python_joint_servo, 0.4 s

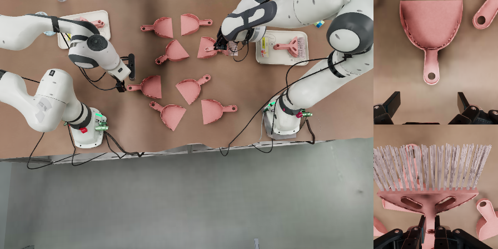R joints 38 -2 7 -152 44 160 98, 329 -186 122, 1 35 -94, -100 5 1, 17. L joints 74 61 -106 -172 69 117 -7, 169 309 103, -1 0 -100, -100 0 1, 88. Camera -315 8 1161, 22 -1 -98, -7 -100 -1
right.servo_j([0.663, -0.030, 0.120, -2.646, 0.763, 2.797, 1.714])
right.gripper.move(0.017)
left.servo_j([1.285, 1.058, -1.857, -2.998, 1.207, 2.046, -0.125])
left.gripper.move(0.088)

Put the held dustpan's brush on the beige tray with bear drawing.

right.servo_j([0.603, -0.164, 0.001, -2.773, 0.882, 2.735, 1.437])
right.gripper.move(0.000)
left.servo_j([1.271, 1.064, -1.844, -2.995, 1.225, 2.042, -0.137])
left.gripper.move(0.089)
